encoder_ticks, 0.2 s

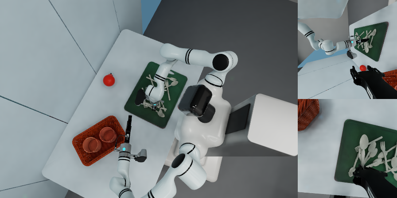R joints 68 106 -159 -78 -113 -69 -105, 222 -72 54, -6 -4 -100, 12 -99 3, 8. L joints -24 -62 159 81 -20 51 70, 312 110 259, 32 -90 -29, 7 33 -94, 62. Camera 138 242 1312, 11 -26 -96, -92 -39 0
2827,3251,240,1156,765,1261,858,8,1774,1340,3853,2968,1824,2625,2842,62

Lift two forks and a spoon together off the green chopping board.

2809,3224,225,1116,749,1282,822,0,1774,1340,3853,2968,1824,2625,2842,62
